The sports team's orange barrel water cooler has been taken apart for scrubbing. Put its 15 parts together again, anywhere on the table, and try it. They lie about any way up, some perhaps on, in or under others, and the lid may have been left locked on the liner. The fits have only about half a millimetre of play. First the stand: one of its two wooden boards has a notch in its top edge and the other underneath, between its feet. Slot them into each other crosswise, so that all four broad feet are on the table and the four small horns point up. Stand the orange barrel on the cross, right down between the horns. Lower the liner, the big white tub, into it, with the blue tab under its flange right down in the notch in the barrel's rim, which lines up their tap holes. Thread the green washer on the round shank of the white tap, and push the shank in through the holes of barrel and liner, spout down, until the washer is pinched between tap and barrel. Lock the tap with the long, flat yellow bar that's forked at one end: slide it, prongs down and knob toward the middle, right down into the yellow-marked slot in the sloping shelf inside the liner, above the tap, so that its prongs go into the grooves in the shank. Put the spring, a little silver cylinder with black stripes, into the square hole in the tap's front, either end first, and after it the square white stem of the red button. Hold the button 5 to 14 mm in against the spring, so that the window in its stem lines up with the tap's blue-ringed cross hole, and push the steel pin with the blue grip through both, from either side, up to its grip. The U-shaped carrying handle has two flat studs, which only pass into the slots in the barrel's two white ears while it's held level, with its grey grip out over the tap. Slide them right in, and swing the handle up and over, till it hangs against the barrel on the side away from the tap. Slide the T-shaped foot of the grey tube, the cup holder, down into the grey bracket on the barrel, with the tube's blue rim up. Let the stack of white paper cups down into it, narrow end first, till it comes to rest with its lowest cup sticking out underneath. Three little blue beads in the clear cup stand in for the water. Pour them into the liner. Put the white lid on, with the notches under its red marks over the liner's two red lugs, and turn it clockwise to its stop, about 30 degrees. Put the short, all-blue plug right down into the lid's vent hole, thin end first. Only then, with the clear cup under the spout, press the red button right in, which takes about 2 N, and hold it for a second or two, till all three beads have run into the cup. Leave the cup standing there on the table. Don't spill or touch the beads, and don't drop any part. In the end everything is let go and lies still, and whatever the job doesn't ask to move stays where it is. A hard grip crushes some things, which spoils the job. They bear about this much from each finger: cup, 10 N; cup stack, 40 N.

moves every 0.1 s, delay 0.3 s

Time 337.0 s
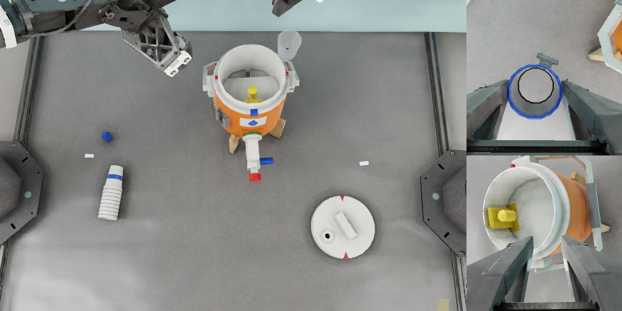C574 R516631341441573465510549586020 L474662342533592522560497420039

R515518483488513510500 L514469454506484502490
R509513489492508506500 L520479463507485500490
R505509495495504502500 L522487470507485499490
R502509498 L524496479507486499490
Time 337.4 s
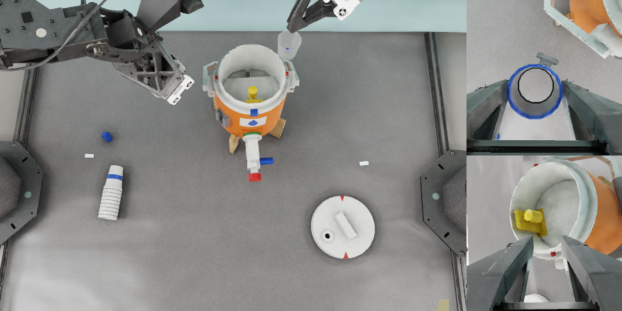C574 R521634336427560467515561578020 L476652325525593528574500432039

R501509499 L525501483507487498490
R501507500 L525503486507489497490
R501508500 L525505488507490497490
R501507500 L520511492506492497490
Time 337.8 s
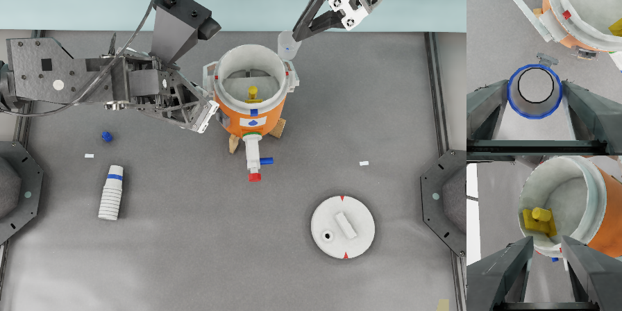C574 R522634334424557468516564576020 L484649315522589539586502448039

R501506500 L515517494504494498490
R500504501 L509512498503497499490
R500503501 L505507500
R499502500 L502503502
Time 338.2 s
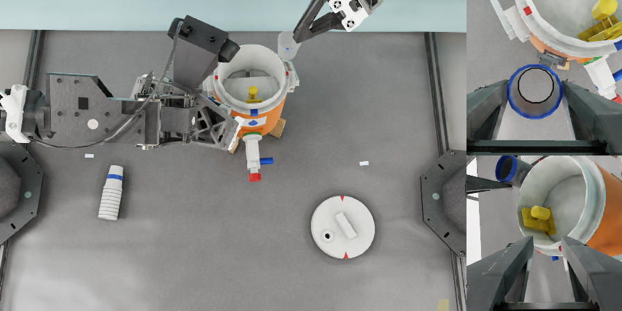C574 R522635334425557467516564575020 L491652311522586545590500457039

L501503501
L501502501
L501502501
hold
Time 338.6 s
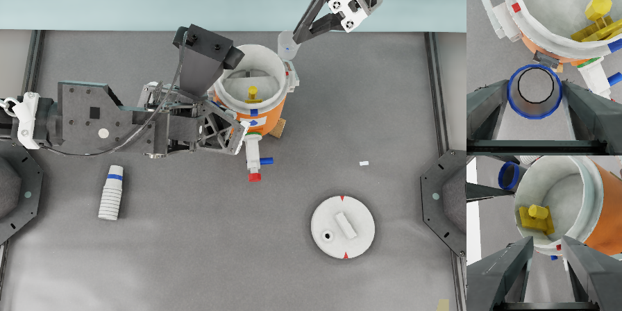C574 R522636335425557467516564575020 L491653311522586546590500457039

hold
hold
hold
hold
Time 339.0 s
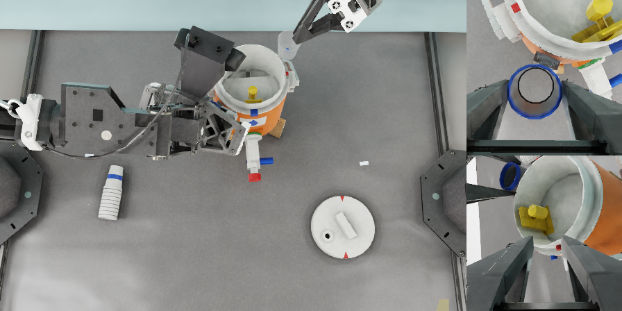C574 R522636335425557467516565575020 L491653311521586547590501457039

hold
L501502500
L501505500501501501490
L501505500
L500504500
L499503500
L499502500
hold
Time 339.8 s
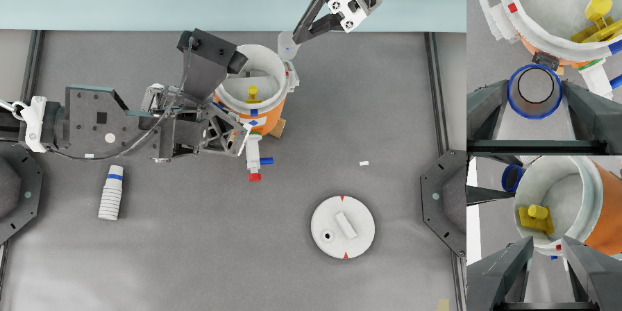C574 R522636334425557467516565575020 L492654311521586547590502457039

L499502500
hold
L498502500
L499502500
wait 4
L500501500
L499502500
L500504499
L500505500
L500505501
L500506500
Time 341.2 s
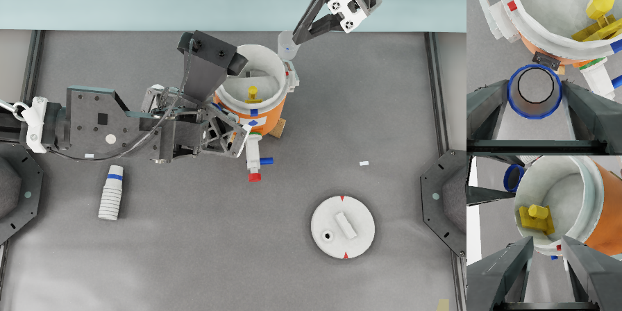C574 R522636334425557467516565575020 L492655311521586547590502456039

L500503500
hold
hold
hold
